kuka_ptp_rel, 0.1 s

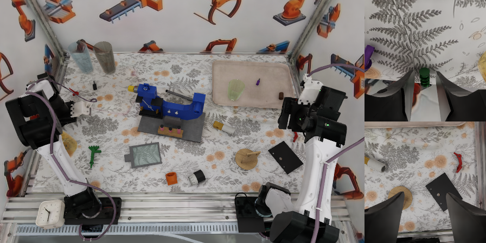R joints -22 55 61 -52 -13 -13, 240 -374 232, 70 -6 -71, -9 -100 0, 63. L joints 23 119 83 -52 -1 104, 349 498 16, 2 1 -100, -98 -19 -2, 31. Camera -172 7 954, 49 -2 -87, -1 -100 2

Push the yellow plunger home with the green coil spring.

R: GRIP(62.3)
L: PTP_REL {A1 0.04, A2 -0.02, A3 -0.02, A4 0.20, A5 -0.19, A6 0.43}
L: GRIP(27.0)
